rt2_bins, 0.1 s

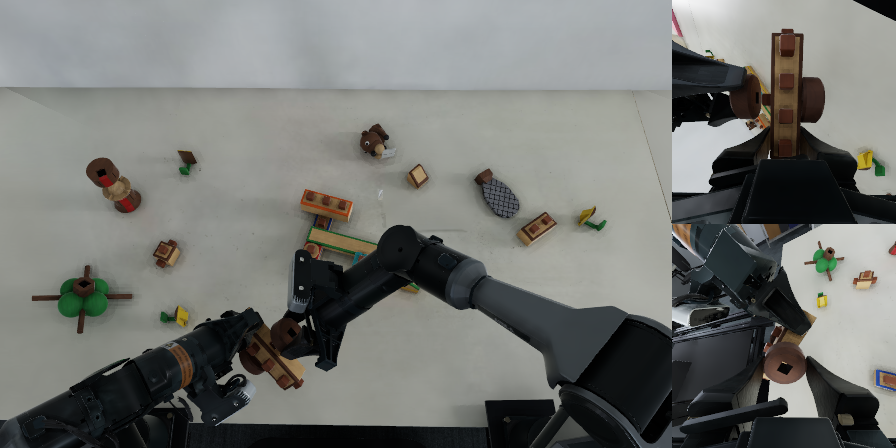R 140 68 166, -31 69 -66, 92 3 -40, 51. L 152 136 152, 50 -46 -73, -31 70 -65, 31. Camera 2 2 849, 42 1 -91, 1 -100 0

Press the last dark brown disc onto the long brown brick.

0 128 128 128 128 128 128 228 128 128 128 128 128 128 255
